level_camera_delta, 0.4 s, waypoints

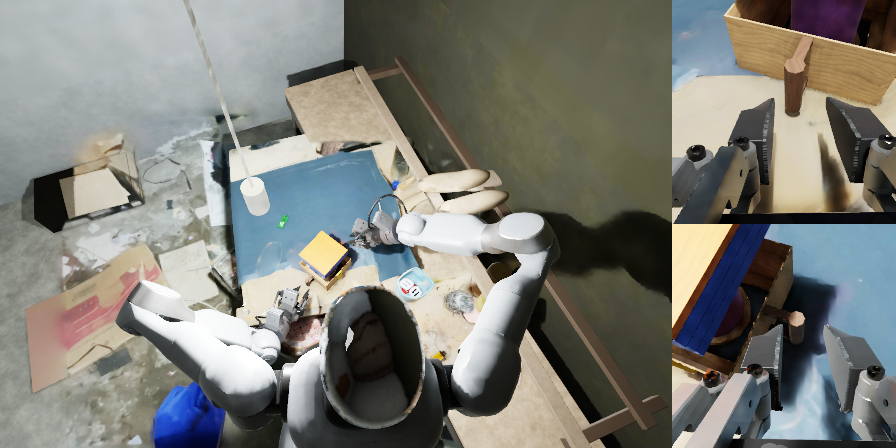R 31 1224 635, -62 74 27, 36 -4 93, 27. L -135 1287 469, 33 51 80, 93 -3 -37, 34. Camera 1342, -1 87 50, 100 2 0

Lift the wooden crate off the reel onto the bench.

R500528501500500500499 L494503501501498500499
